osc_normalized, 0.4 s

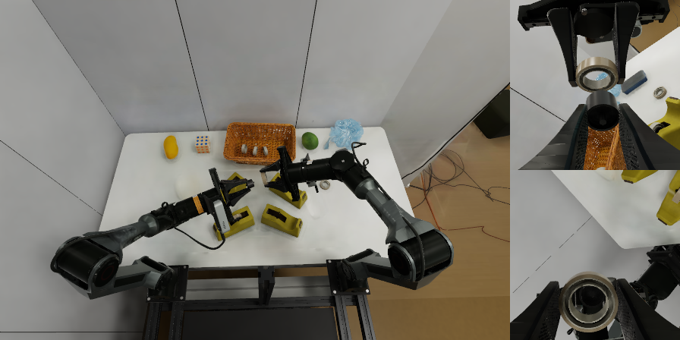R 237 -40 286, 18 85 -49, -66 -27 -70, 40. L 213 28 279, 39 -92 -2, -65 -26 -71, 23. Camera -154 -1 974, 52 0 -86, -4 -100 -2

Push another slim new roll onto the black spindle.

[-0.034, 0.056, -0.013, 0.000, 0.006, 0.001, 0.33, 0.000, 0.000, 0.000, 0.000, 0.000, 0.000, 1.00]
